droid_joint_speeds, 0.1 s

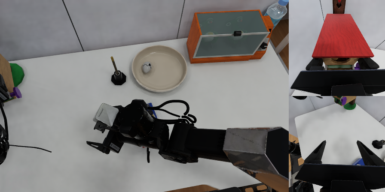R joints 59 118 -78 -12 1 -2, 280 139 136, 43 77 -47, 87 -49 0, 96. L joints 17 109 -43 -59 -2 -3, 469 458 151, 95 25 -17, 26 -97 1, 84. Camera 82 49 673, 44 -8 -89, -18 -98 0

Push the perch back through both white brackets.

[0.00, 0.00, 0.00, 0.00, 0.00, 0.00, 0.00, -0.05, -0.02, -0.02, 0.06, 0.15, -0.02, 0.48]
